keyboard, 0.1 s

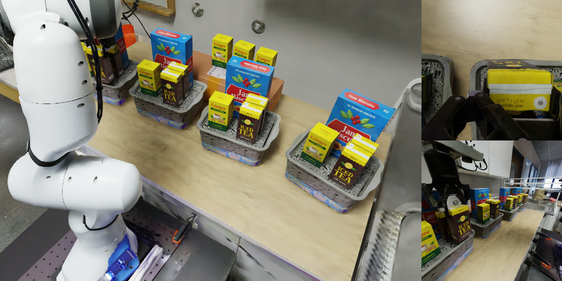R -378 566 927, -7 98 -20, -93 1 38, 62. Camera 790, 2 73 68, 100 -2 0

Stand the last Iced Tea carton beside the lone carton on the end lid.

> x39
